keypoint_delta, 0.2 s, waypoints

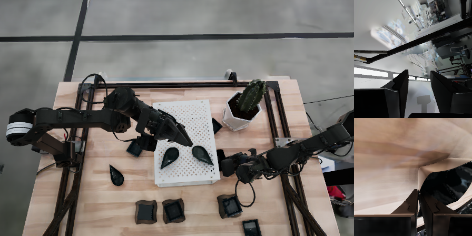R 210 882 186, -55 78 30, -82 -43 -39, 1. L 26 493 144, 74 -27 -61, 44 88 15, 24. Camera 914, 0 92 39, 100 0 0

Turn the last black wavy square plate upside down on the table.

R512484494496498498503502502 L500500500498496500502504501
